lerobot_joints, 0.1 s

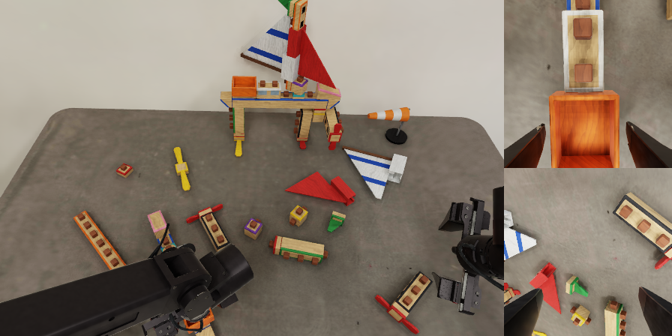R joints -7 63 61 -56 -5 98, 276 -320 183, 48 3 -88, -85 25 -46, 75. L joints -52 90 61 -57 -16 -81, 207 112 73, 22 13 -97, 49 -87 0, 65. Camera 6 11 716, 65 0 -76, 2 -100 1
{"right_j1.pos": -6.6, "right_j2.pos": 63.5, "right_j3.pos": 60.8, "right_j4.pos": -56.3, "right_j5.pos": -5.0, "right_j6.pos": 98.2, "right_grip.pos": 85, "left_j1.pos": -51.9, "left_j2.pos": 90.4, "left_j3.pos": 61.5, "left_j4.pos": -57.3, "left_j5.pos": -15.8, "left_j6.pos": -81.0, "left_grip.pos": 74}

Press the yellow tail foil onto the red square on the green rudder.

{"right_j1.pos": -3.0, "right_j2.pos": 68.9, "right_j3.pos": 65.6, "right_j4.pos": -58.5, "right_j5.pos": -4.2, "right_j6.pos": 101.1, "right_grip.pos": 52, "left_j1.pos": -52.6, "left_j2.pos": 89.4, "left_j3.pos": 64.5, "left_j4.pos": -61.9, "left_j5.pos": -15.0, "left_j6.pos": -81.8, "left_grip.pos": 74}
